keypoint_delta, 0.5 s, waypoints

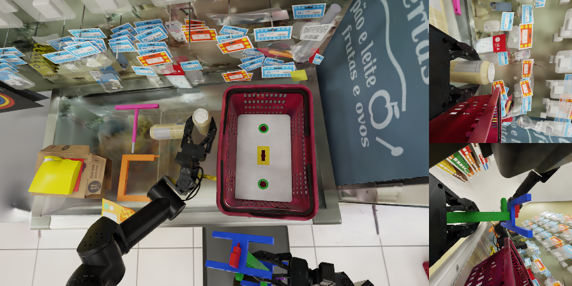R 18 744 -201, -98 2 18, 17 41 90, 29. L -139 753 282, 22 5 97, 97 1 -22, 65. Camera 882, -13 96 24, 99 13 0

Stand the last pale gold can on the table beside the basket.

R500500500505512526495488474 L501523498459503509538504491
